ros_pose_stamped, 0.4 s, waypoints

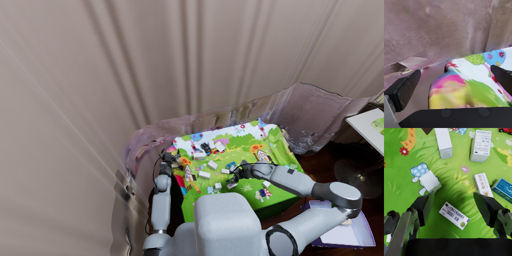R 435 -174 112, 26 42 -87, 85 -53 0, 64. L 664 204 158, 95 -14 -26, -14 -99 1, 100. Camera -63 73 1290, 62 -2 -78, -6 -100 -3
right_pose: {position: {x: 0.4346, y: -0.1735, z: 0.1124}, orientation: {x: -0.846, y: -0.467, z: -0.224, w: 0.126}}
right_gripper: {position: 0.0636}
left_pose: {position: {x: 0.6643, y: 0.2041, z: 0.1579}, orientation: {x: 0.793, y: -0.053, z: 0.605, w: 0.046}}
left_gripper: {position: 0.1004}

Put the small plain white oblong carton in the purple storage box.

right_pose: {position: {x: 0.4876, y: -0.0552, z: 0.0932}, orientation: {x: -0.787, y: -0.560, z: -0.210, w: 0.150}}
